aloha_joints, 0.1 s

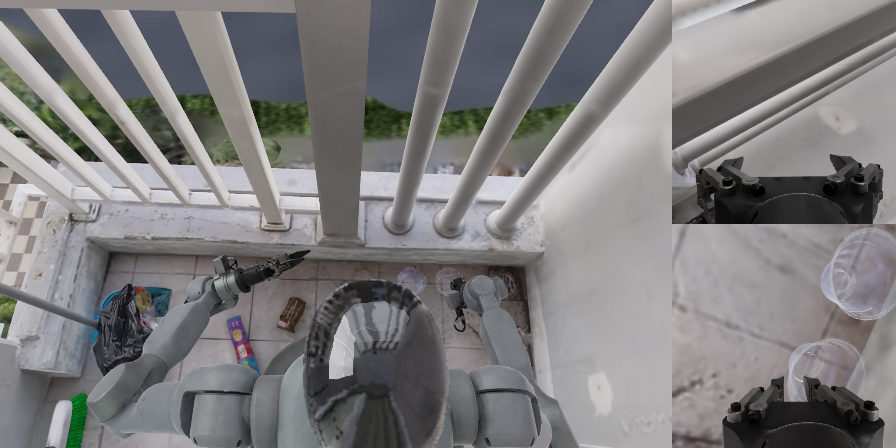R joints -69 60 18 88 -71 8 -57, 355 -323 57, 25 2 -97, 90 36 24, 21. L joints 61 -40 4 -78 -86 18 74, 368 128 396, 29 -92 26, -50 9 86, 96. Camera -4 30 1555, 37 2 -93, 1 -100 -1
[1.065, -0.705, 0.066, -1.358, -1.494, 0.312, 1.287, 0.99, -1.204, 1.040, 0.311, 1.540, -1.236, 0.140, -0.996, 0.22]

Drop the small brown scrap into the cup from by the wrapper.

[1.065, -0.705, 0.066, -1.358, -1.494, 0.312, 1.287, 0.99, -1.206, 1.038, 0.315, 1.544, -1.233, 0.143, -0.997, 0.28]
